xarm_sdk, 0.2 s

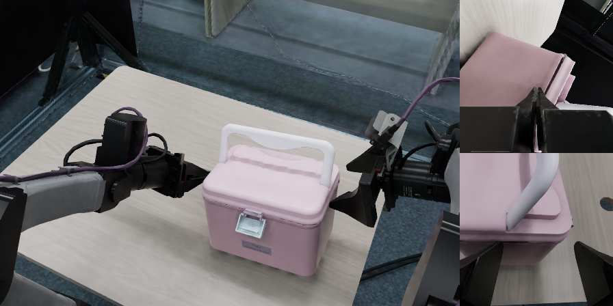R 403 -78 177, 5 95 -32, 100 -3 5, 84. L 357 166 129, 78 -34 -53, 59 10 80, 0. Camera -120 -113 771, 62 30 -73, 44 -90 0
right.set_servo_cartesian([403.0, -78.4, 177.1, 170.6, -71.2, 97.1])
right.set_gripper_position(824)
left.set_servo_cartesian([356.9, 165.8, 129.1, 123.4, 16.1, 76.6])
left.set_gripper_position(0)

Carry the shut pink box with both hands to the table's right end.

right.set_servo_cartesian([380.2, -87.8, 180.2, 182.3, -73.5, 88.1])
right.set_gripper_position(822)
left.set_servo_cartesian([363.3, 119.7, 164.8, 113.5, 15.8, 70.3])
